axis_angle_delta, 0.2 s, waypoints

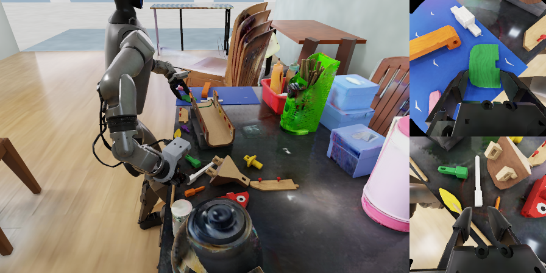R 33 -364 37, 62 30 -73, 44 -90 1, 28. L 241 219 15, 34 -62 -71, -87 -49 1, 56. Camera -124 -886 519, 33 78 -54, 92 -39 0

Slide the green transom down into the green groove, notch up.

right position: 0.0 0.0 0.0; rotation: -0.93 -0.36 0.05 0.1; gripper: 2.8
left position: -0.3 0.1 -0.3; rotation: 0.53 0.84 0.10 0.7; gripper: 1.5
